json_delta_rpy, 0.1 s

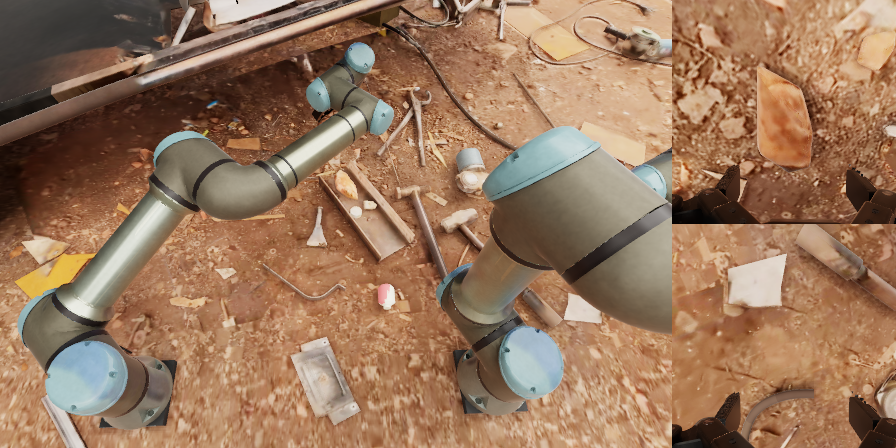R 298 -695 154, 1 0 -100, 39 92 1, 88. L 818 -50 74, 34 26 -91, -60 80 1, 86. Camera -126 -39 936, 52 -2 -86, -3 -100 0

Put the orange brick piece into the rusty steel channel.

{"left": {"position": {"x": 0.1, "y": -1.7, "z": -4.8}, "rotation": {"roll": 0.0, "pitch": 0.0, "yaw": -0.6}}}
